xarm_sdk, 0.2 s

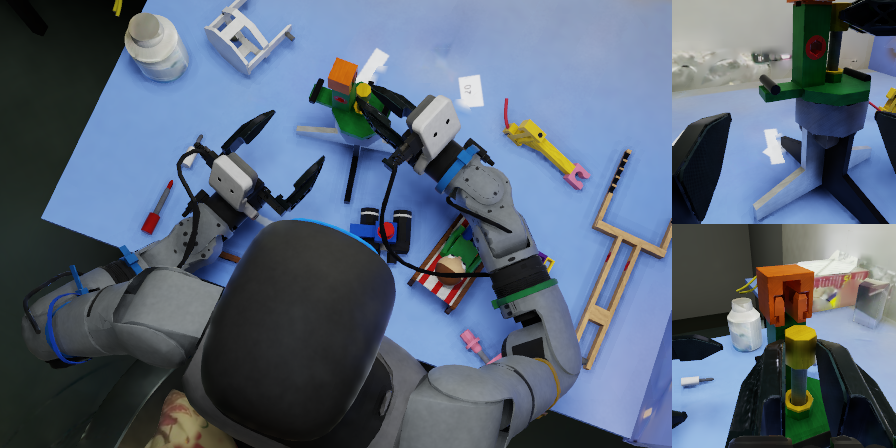R 311 52 182, 36 93 0, 93 -36 0, 17. L 247 125 131, 92 -38 10, -38 -93 1, 81. Camera -14 -32 1008, 20 8 -98, 36 -93 0
right.set_servo_cartesian([311.1, 52.5, 182.3, -136.0, -89.8, 25.0])
right.set_gripper_position(172)
left.set_servo_cartesian([246.6, 125.2, 130.6, 3.3, -84.4, 154.4])
left.set_gripper_position(837)

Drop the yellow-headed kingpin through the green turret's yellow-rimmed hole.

right.set_servo_cartesian([311.2, 51.8, 176.3, -161.3, -89.3, 50.4])
right.set_gripper_position(0)
left.set_servo_cartesian([246.7, 125.1, 130.6, 4.2, -84.4, 153.6])
left.set_gripper_position(847)
